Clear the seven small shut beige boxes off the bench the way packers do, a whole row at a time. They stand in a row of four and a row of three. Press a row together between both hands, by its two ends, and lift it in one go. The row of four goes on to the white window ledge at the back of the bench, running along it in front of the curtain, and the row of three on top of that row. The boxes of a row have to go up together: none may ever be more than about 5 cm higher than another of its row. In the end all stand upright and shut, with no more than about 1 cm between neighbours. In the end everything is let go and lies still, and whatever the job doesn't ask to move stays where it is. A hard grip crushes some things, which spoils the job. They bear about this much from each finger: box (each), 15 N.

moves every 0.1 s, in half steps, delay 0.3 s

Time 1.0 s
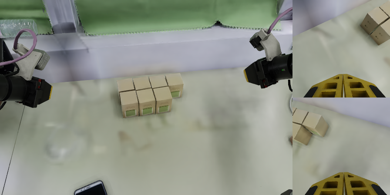C551 R564635376449570551579514560000 L439636366540573556588487454000

R407570570551442526500 L602550589563546481500
R421556560547454520500 L587542572557536485500
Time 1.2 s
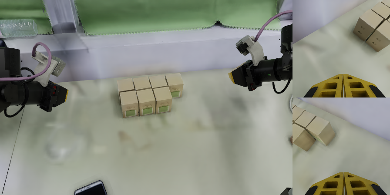C551 R558644384435559547565513575000 L446646373552565556580486441000

R435546553543462518500 L571540557549530484500
R456532534533474514500 L546520542541520488500
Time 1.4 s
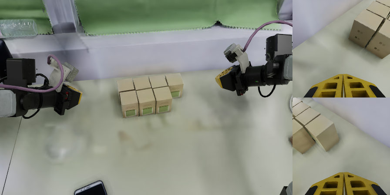C551 R550658389422549538549511586000 L456658381564555554569488429000

R469524521523484511500 L533506532534514492500
R478504509518488509500 L523478527530510493500
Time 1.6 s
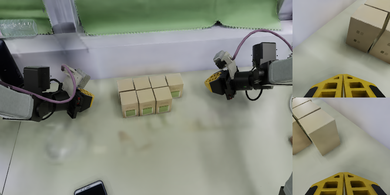C551 R545665394417544535541505591000 L461666384569549553564491424000

R482492505512490509500 L519468521524508493500
R484492499506492508500 L513470515518508495500
